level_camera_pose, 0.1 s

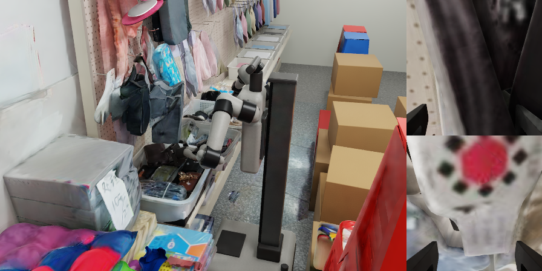R 185 1029 2500, -6 91 41, -97 -15 19, 53. L -198 979 1768, -84 42 33, 39 91 -15, 61. Camera 1750, 0 43 90, 100 0 0
R546757875494591541403485519053 L451745692416542533539591485061

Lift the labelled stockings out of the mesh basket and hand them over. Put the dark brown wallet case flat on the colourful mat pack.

R546757875493591541403484519043 L450745692415542533539591485062
